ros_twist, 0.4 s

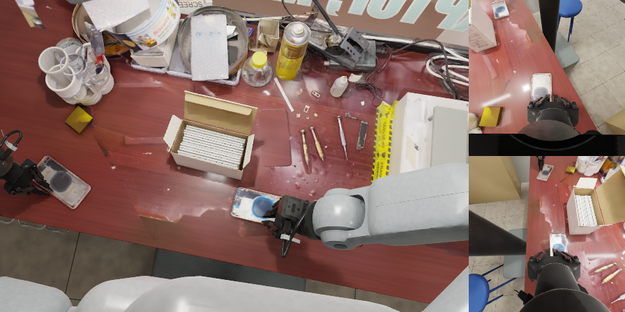R 237 -70 94, 3 38 -93, 100 -9 -1, 13. L 241 498 12, -15 -30 -94, -89 46 -1, 13. Camera 123 -13 1087, 25 4 -97, 14 -99 0

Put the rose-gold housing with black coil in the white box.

right_twist: {linear: {x: 0.000, y: 0.000, z: 0.000}, angular: {x: 0.00, y: 0.00, z: 0.00}}
right_gripper: {position: 0.013}
left_twist: {linear: {x: -0.004, y: -0.001, z: -0.003}, angular: {x: 0.01, y: 0.00, z: 0.00}}
left_gripper: {position: 0.011}
